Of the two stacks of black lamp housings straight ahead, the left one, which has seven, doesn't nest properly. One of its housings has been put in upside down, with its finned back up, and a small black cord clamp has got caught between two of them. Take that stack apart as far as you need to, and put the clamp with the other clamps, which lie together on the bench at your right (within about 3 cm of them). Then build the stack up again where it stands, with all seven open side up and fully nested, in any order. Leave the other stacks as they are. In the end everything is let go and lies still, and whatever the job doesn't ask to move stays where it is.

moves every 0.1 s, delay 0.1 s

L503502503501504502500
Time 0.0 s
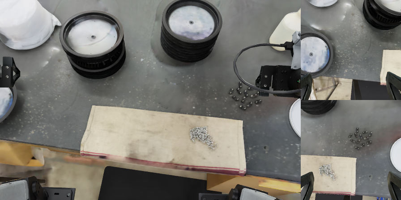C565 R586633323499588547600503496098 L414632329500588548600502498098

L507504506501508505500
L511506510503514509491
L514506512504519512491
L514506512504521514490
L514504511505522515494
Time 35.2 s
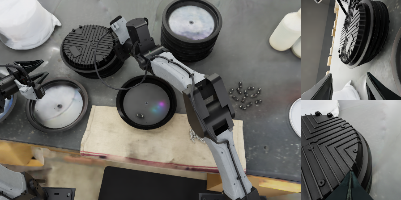C565 R475683394438550560569498572000 L422675360567523570507593463045

R487506489498496500500
R492506491498497500500
R495506494498497500500
R496506495498498500500
R497506495
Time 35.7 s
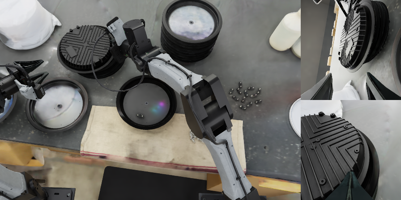C565 R472682392436549560568498574000 L422675360567523570507593463045

R497506495
R497506495
R497506495
R497506495
R497506495
R497506496
R498506496
R498505496
R498505496
R498506496
R498505496
R498506496
R495505494
R493505493
R492505492
R492505492
R492505493
R495505494
R498505496
R498505497
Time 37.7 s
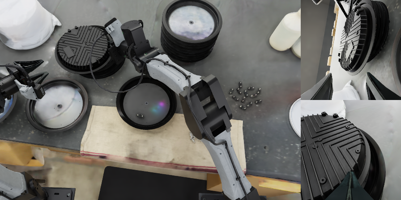C565 R470682391435549559567500574000 L422675360567523570507593463045

R498506497
R498505497
R499505497
R498505497
R498505497
R499505497
R499505497
R499505497
R506502501 L500504503503501502500
R513499506 L500508505506503503500
R523495512 L501516507511506505500
R532490518 L502521509514508506500
R537486523 L503524509515510506500
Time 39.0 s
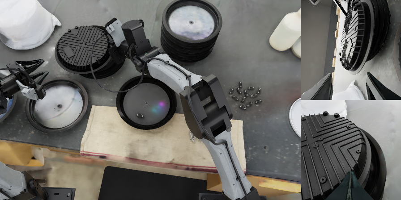C565 R470683390434550556565502576000 L421678363568519570502596472045

R540482528503503499500 L503523508515511506500
R538481530505506498500 L508515512514510506500
R536483529506508498500 L513509515512508505500
R536483531506509498500 L512504511508505503500
R536483531506510498500 L512501510503503501500
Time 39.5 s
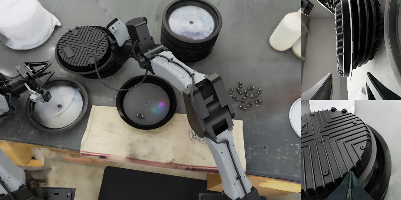C565 R471683388429551548559506581000 L424686367575512565493599490045

R536483531507510497500 L510499510
R536483532507511497500 L511498512
R534483531507511497500 L507499511
R529483527506510498500 L505501511
R514481516506506499500 L503501511499497500500
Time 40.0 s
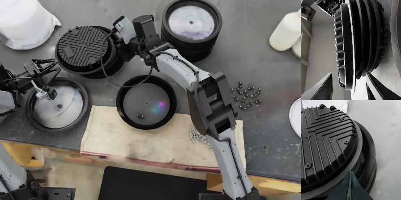C565 R479684393432552552563504578000 L429686370577511562492599493045

R499481504505502501500 L504500512499497500500
R493483499504500501500 L504500512499497500500
R492485497503499502500 L504500512499497500500
R492484496502499502500 L502500510499497500500
R493485497502499502500 L499501508500497500500
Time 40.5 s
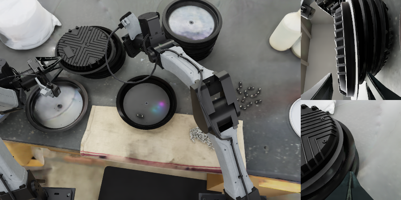C565 R482683397436552557567501575000 L432685372577511562492599492045

R496486498 L498501506
R498490500 L498501505
R500496500 L498501505
L498501505
R500503500 L498501504
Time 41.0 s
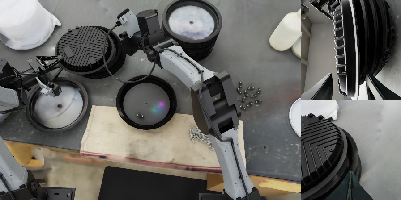C565 R481679396435550557566500575000 L432685373577511563492599493045

R501503500 L499500503
R500503500
R501503500
R501503500
R501503500
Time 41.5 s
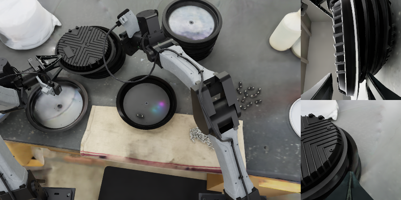C565 R481679396435550557566500575000 L431686374576511564492599492045

R501503500
R501503500
R500503500
R500503500 L502494501500501499496
R501503500 L503487502501501497500
R500503500 L506481504502502496493
R500503500 L507479504503504494494
R500503500 L510474504503505494491
R500503500 L512471504501507493494
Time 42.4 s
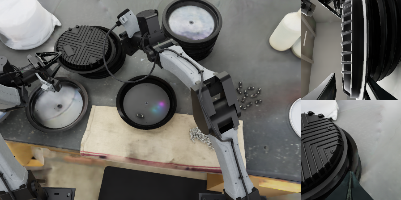C565 R481679396435550557566500575000 L432680376577506564495600497035

R500503500 L514466504501508493494
R500503500 L515460505502508493500
R500503500 L516458506502507494500
R500503500 L516455506502505494500
R500503500 L515455505503503494500
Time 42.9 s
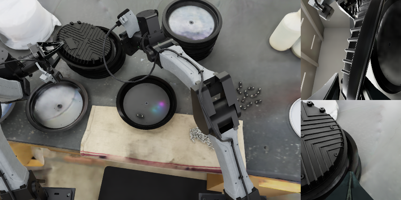C565 R481679396435550557566500575000 L438670379581498558503600500028

R500502500 L513454505505502494500
R500502500 L508461503504501496500
R500502500 L503470502503499497500
R501502500 L500475500504498499500
R500502500 L499476499505498500500
